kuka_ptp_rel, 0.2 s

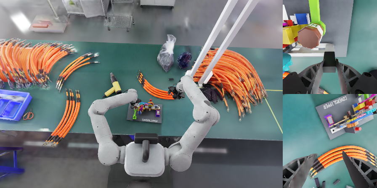R joints 44 -63 -72 -77 27 -47 41, 503 -231 267, 8 20 -98, 47 86 21, 58. L joints -6 -64 33 -82 27 -27 -44, 516 101 98, 26 -3 -97, 8 100 -1, 25. Camera -104 26 1395, 48 0 -88, 3 -100 1

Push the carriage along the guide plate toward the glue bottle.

R: GRIP(58.4)
L: PTP_REL {A1 -0.19, A2 0.87, A3 0.27, A4 -0.23, A5 0.51, A6 -0.41, A7 0.46}
L: GRIP(23.4)
